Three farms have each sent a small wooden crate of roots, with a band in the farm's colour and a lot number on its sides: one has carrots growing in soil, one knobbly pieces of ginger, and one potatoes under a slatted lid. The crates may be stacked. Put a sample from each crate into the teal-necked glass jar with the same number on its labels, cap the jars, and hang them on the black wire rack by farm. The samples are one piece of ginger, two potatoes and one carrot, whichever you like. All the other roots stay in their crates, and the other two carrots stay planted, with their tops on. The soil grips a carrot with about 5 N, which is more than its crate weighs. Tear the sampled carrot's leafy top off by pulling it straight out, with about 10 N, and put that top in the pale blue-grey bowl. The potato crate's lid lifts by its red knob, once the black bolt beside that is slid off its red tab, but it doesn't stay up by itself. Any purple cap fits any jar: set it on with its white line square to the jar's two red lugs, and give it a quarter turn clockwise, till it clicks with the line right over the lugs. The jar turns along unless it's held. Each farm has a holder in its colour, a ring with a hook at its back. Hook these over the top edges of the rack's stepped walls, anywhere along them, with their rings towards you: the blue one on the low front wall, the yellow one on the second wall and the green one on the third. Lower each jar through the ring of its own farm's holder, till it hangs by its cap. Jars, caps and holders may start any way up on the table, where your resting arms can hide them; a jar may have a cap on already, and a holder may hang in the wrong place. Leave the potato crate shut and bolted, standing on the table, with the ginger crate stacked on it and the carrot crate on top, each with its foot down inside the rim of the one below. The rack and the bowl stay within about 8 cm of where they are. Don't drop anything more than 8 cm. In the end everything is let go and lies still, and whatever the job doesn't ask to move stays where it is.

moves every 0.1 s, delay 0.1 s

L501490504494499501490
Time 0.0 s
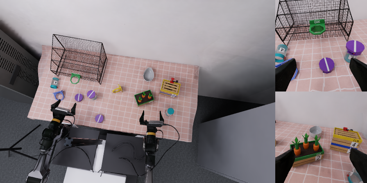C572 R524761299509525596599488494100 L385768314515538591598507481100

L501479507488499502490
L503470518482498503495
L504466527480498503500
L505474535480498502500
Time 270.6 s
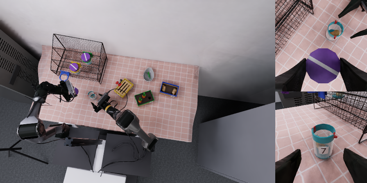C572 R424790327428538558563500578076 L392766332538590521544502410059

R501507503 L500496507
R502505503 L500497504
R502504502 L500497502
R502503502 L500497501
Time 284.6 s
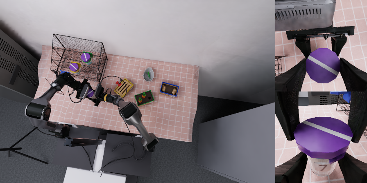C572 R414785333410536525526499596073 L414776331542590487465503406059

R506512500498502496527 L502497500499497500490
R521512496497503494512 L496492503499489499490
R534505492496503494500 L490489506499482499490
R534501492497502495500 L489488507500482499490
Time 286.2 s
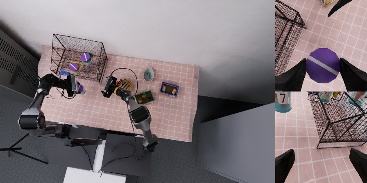C572 R444778353432551553539465585099 L399763337544589512525501403059

R540500532505512486500 L482478511503481499490
R542499531505512485500 L481478511503480499490
R542499529504512486500 L481478511503481499490
R544498528503512486500 L481478511503481499490
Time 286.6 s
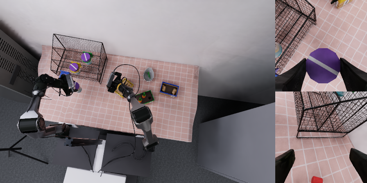C572 R456776364447555564542451577099 L394758339541589521545501410059

R546498526502512485500 L481478511503480499490
R546498524502512486500 L481479511503480499490
R548499522501512485500 L480479511503480499490
R549499520500512484500 L479480512503480499490
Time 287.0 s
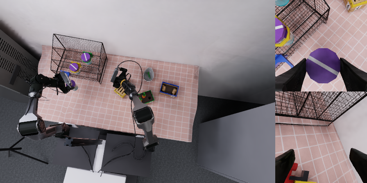C572 R468774372462559571541442570099 L389753341536589528561501420059

R549499519499512485500 L479480512503481499490
R551498516499512484500 L480481512503481500490
R553498514498511484500 L480482512503480500490
R553498512497511484500 L480482511504480500490
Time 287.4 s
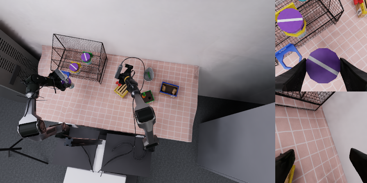C572 R479773377476562575539436566099 L384750343532589533572500431059

R554499510495511484500 L479484511504480499490
R555500506493512485500 L478485513505480500490
R553502503493512486500 L478485514505480500490
R553503500491511486500 L478487514505479500490
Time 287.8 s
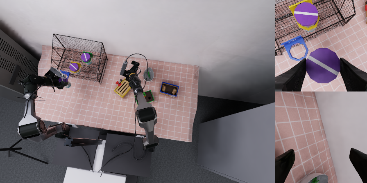C572 R494771381494566575534431564099 L379749345526589537583498445059

R554503497490511486500 L477488514505479500490
R553503496490510486500 L478489514506479500490
R552506491488510487500 L479491513506480501490
R552507488486510488500 L479493513506480501490
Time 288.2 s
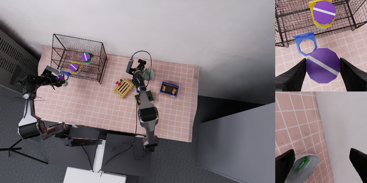C572 R509769381510571570529431566099 L374748348518589541592499462059

R549509486485509489500 L480495511505482500490
R548511482483508490500 L483497510505484500490
R548513479482508490500 L485498508504486500490
R543513479483507491500 L488499508504488500490
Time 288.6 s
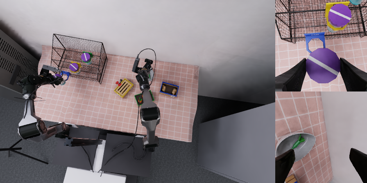C572 R524769378524578558525437574099 L370749350511589544597499477059

R542515475481507493500 L491497506504492501490
R542515472479506494500 L493496506504494501490
R536515474481506495500 L494495505504496501490
R535516470479505496500 L495495505504496500490
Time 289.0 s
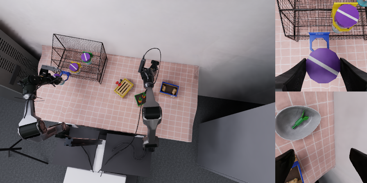C572 R535770373532583545524447581099 L369750350509589545598500480059

R535517467478504497500 L495495505504497500490
R530515469480504498500 L495495505504497500490
R529516466479503499500 L497495504503497500490
R529518463478503501500 L498496502502498500490
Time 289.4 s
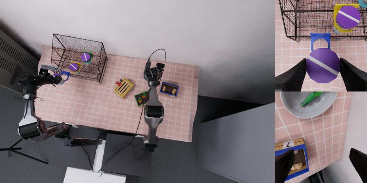C572 R544773366535589530524461589099 L368750351508588547598501481059

R524517467480503501500 L499497501
R522518467481503502500 L500497500
R519518468482503502500 L500498500
R517517469483503502500
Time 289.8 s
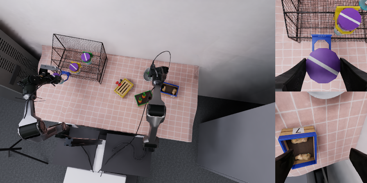C572 R551776359535593515524476594099 L368749351508588547598501482059

R515516472484503502500
R512515475487503502500
R509514478489503502500
R508512480490503501500
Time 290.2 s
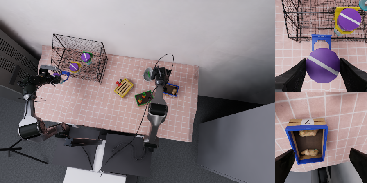C572 R555779354534594506524485596099 L368749351508588547598501483059

R506512481490503501500
R505514481491503501500
R505514481491503501500
R506514481491504501500
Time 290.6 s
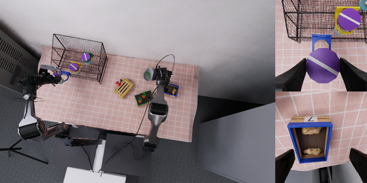C572 R556781352534594503525489596099 L368749351508588547598501483059

R505513482491503501500
R504512483492503501500
R503510484493503501500
R502509485493503501500
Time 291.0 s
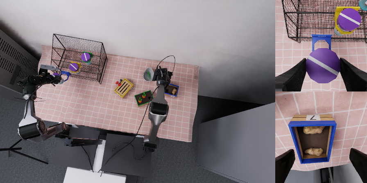C572 R557782351534594501525490596099 L368749351508588547598501483059

R502508486494503501500
R502508486494503501500
R502508486494503501500
R501507489495502501500
